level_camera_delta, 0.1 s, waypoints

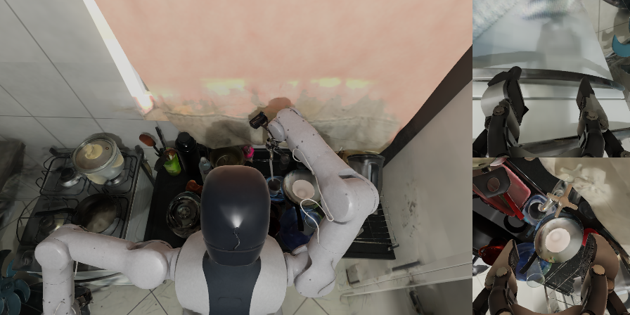R 157 889 611, -2 94 34, 75 -21 63, 75. L -690 1278 50, -26 93 27, -90 -13 -42, 60. Camera 1280, -1 85 52, 100 1 0

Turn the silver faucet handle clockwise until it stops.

done
